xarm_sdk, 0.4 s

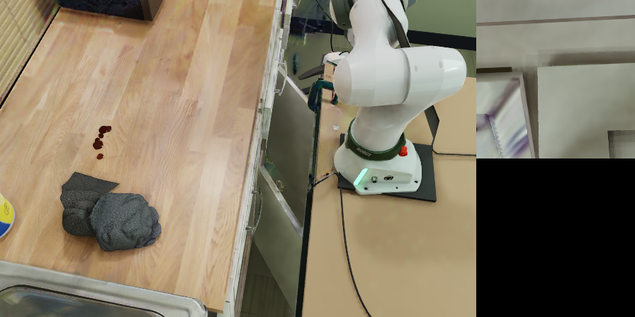R 170 -375 -258, 85 53 3, 1 3 -100, 72. Camera 220 649 852, 9 -53 -84, -99 -16 0
arm.set_servo_cartesian([170.5, -375.0, -257.8, -88.6, 1.1, -57.9])
arm.set_gripper_position(698)

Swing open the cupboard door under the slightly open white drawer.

arm.set_servo_cartesian([153.8, -372.4, -255.8, -88.5, -0.1, -58.4])
arm.set_gripper_position(708)
